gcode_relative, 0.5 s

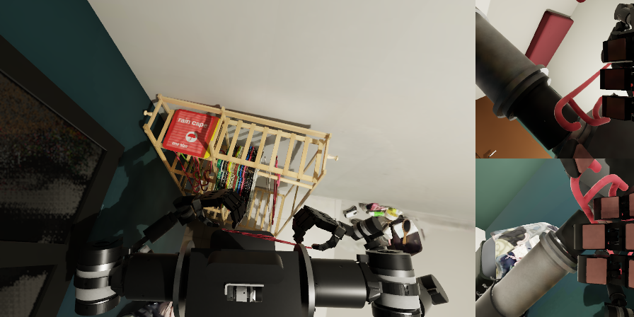R 120 -268 294, -66 40 64, 32 92 -25, 28, tips -24 91 162, -28 140 168, -41 136 122, -38 155 96. L 191 86 293, -78 -19 60, -11 98 17, 61, tips -23 -98 157, -21 -162 173, -27 -183 148, -26 -200 119. Camera 74 8 1368, 37 2 -93, 3 -100 -1

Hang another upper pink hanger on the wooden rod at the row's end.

T1 G91 G1 X-28.0 Y-44.3 Z-54.3 A-12.8 B2.0 C-8.4 S26.0
T2 G91 G1 X27.6 Y-15.2 Z6.2 A-7.7 B-8.0 C11.9 S75.1
T2 M100 (thumb) -0.9 0.6 1.0
T2 M100 (index) 10.9 -13.2 9.8
T2 M100 (middle) 10.7 -15.2 10.5
T2 M100 (ring) 10.2 -15.0 9.5
